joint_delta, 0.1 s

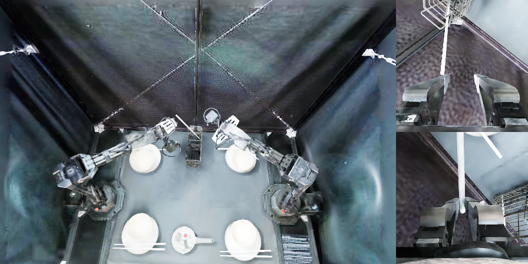R joints -36 8 -5 -22 72 10, 325 -144 213, 44 -2 -90, -67 66 -34, 6. L joints 36 -2 13 36 46 76, 344 141 232, 66 -21 -72, -31 79 -52, 39. Camera -206 5 1248, 45 -1 -89, 2 -100 2

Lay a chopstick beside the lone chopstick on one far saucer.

R450504568635423270494 L477546476608445478501
